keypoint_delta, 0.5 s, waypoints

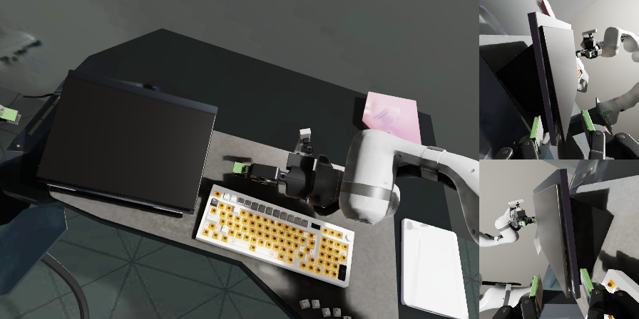R 179 716 460, -94 25 24, 33 86 39, 55. L -311 722 520, 97 24 1, 21 -86 -47, 55. Camera 864, 21 81 55, 97 -25 0

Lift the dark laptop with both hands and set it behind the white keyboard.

R488525510500483492489486495 L507518506499484491505494495
